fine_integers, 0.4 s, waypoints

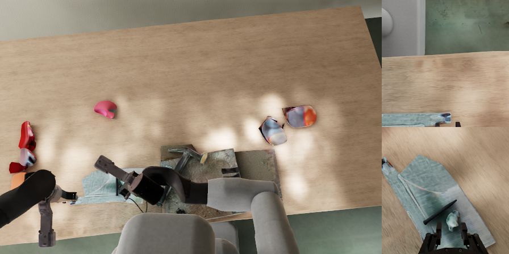R 302 193 44, 27 43 -86, 85 -53 -1, 32. L 250 388 36, 1 0 -100, -6 100 0, 27. Camera 55 -48 1239, 35 1 -94, -3 -100 -2
30249,19349,4354,-24588,-13518,-6639,3193,25019,38762,3618,-973,31326,-33,2719

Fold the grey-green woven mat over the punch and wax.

31088,17125,6640,-21104,-17440,-6265,3810,24899,38893,1332,-931,31397,48,2386
